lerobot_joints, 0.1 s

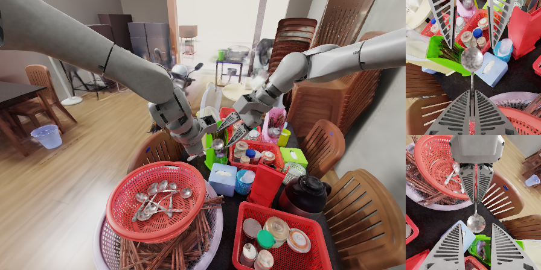R joints 69 -39 -139 -83 46 19 47, 590 -58 348, 10 54 -84, 81 45 38, 64. L joints -73 31 132 -118 -108 36 25, 564 37 292, 50 -19 -85, -81 -45 -38, 8. Base. Camera 53 25 746, 81 1 -58, 1 -100 1
{"right_j1.pos": 69.3, "right_j2.pos": -39.0, "right_j3.pos": -138.7, "right_j4.pos": -82.6, "right_j5.pos": 46.1, "right_j6.pos": 18.9, "right_j7.pos": 47.0, "right_grip.pos": 53, "left_j1.pos": -73.3, "left_j2.pos": 31.3, "left_j3.pos": 132.4, "left_j4.pos": -118.5, "left_j5.pos": -108.0, "left_j6.pos": 35.5, "left_j7.pos": 25.2, "left_grip.pos": 7, "forward.pos": 0.0, "left.pos": 0.0, "turn_left.pos": 0.0}

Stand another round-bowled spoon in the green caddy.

{"right_j1.pos": 67.8, "right_j2.pos": -37.8, "right_j3.pos": -138.1, "right_j4.pos": -80.7, "right_j5.pos": 46.3, "right_j6.pos": 19.3, "right_j7.pos": 47.2, "right_grip.pos": 55, "left_j1.pos": -73.3, "left_j2.pos": 31.3, "left_j3.pos": 132.4, "left_j4.pos": -118.5, "left_j5.pos": -108.0, "left_j6.pos": 35.5, "left_j7.pos": 25.2, "left_grip.pos": 0, "forward.pos": -0.1, "left.pos": -0.2, "turn_left.pos": 0.0}
